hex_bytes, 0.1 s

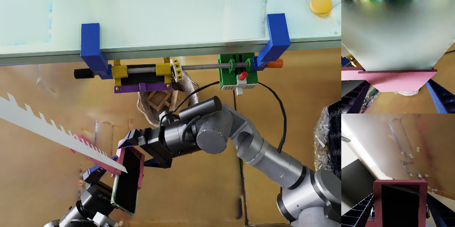R -113 746 59, -77 63 -12, 60 66 -45, 94. L -118 723 21, 69 -16 71, 61 65 -45, 102. Camera 924, 0 97 24, 100 0 0

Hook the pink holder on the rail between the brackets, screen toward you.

8078067FE7FE8087FF7D2800800800800800800000
